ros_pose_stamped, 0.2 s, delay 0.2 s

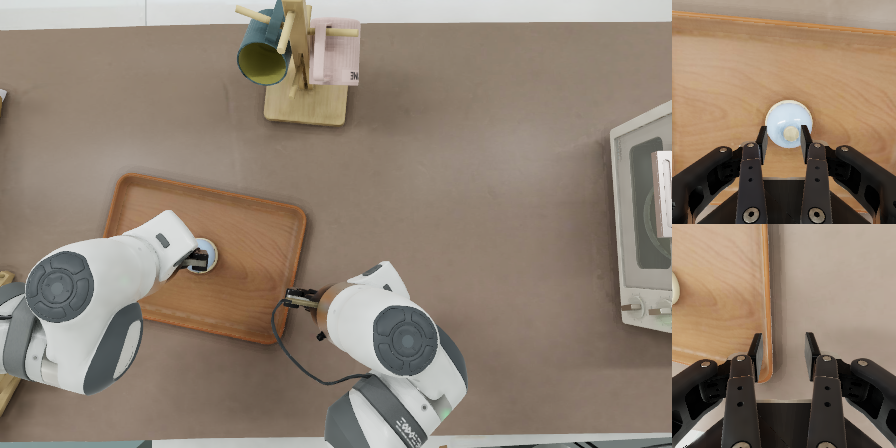R 381 46 88, 8 34 -94, -22 -91 -34, 38. L 463 270 75, 12 -3 -99, -15 -99 2, 38. Camera 437 -1 881, 9 0 -100, -3 -100 -1
right_pose: {position: {x: 0.3813, y: 0.0457, z: 0.0883}, orientation: {x: -0.978, y: 0.114, z: -0.018, w: 0.174}}
right_gripper: {position: 0.0378}
left_pose: {position: {x: 0.4635, y: 0.2697, z: 0.0751}, orientation: {x: 0.995, y: -0.074, z: 0.063, w: 0.013}}
left_gripper: {position: 0.0379}

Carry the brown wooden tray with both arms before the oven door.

right_pose: {position: {x: 0.3814, y: 0.0458, z: 0.0885}, orientation: {x: -0.978, y: 0.114, z: -0.019, w: 0.174}}
right_gripper: {position: 0.0382}
left_pose: {position: {x: 0.5114, y: 0.3746, z: 0.0901}, orientation: {x: 0.989, y: -0.099, z: 0.012, w: 0.108}}
left_gripper: {position: 0.0382}
